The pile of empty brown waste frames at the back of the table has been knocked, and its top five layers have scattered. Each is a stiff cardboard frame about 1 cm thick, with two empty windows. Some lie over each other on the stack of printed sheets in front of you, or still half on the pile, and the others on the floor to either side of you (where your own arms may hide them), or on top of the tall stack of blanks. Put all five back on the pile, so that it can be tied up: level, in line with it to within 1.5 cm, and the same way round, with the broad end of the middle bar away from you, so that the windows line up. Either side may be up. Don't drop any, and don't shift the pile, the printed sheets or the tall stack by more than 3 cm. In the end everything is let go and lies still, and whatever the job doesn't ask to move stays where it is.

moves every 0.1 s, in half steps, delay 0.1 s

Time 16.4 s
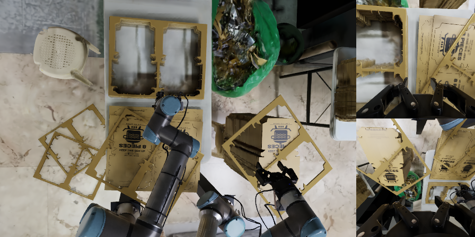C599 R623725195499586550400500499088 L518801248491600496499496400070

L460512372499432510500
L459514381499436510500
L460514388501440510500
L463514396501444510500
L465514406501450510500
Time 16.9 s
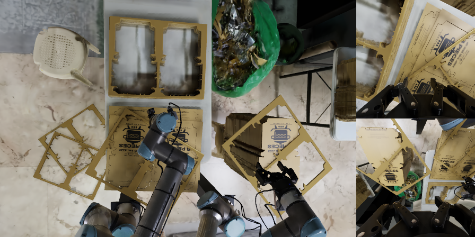C599 R623725195499586550400500499088 L511803227488599491538496407070

L468514416501456508500
L472512427501462508500
L476512441501468506500
L481508452501474506500
L485506468501482504500
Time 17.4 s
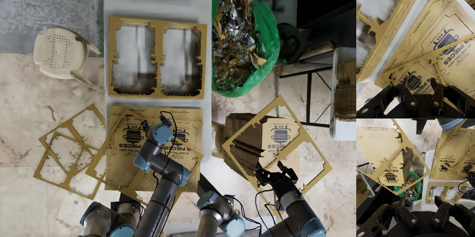C599 R623725195499586550400500499088 L506805215486598488558499418070

L491504479500488502500
L494502489500494502500
L497500494
hold
hold
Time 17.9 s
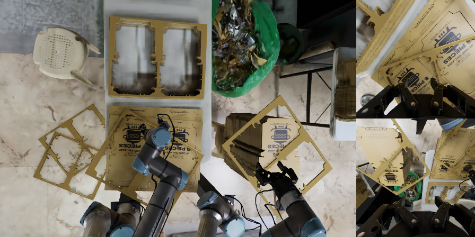C599 R623725195499586550400500499088 L505806212485598488563500422070

hold
L502498486500498500500
L505496447502490498500
L507496392502480498500
L505500336502470498500
L497510290502460498500
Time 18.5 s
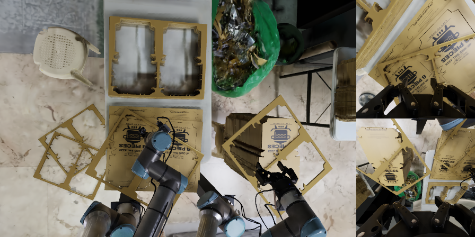C599 R623725195499586550400500499088 L505805208485598488564500424070

L483524264500456498500
L469536264500454500500
L462544289498458500500
L463542338498466500500
L473532393498478500500
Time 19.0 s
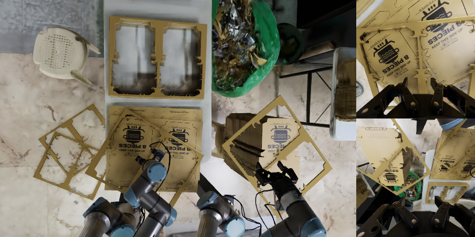C599 R623725195499586550400500499088 L503808173489598485580500440070

L483522438498486500500
L492512469500494500500
L496506484
L499504492
hold
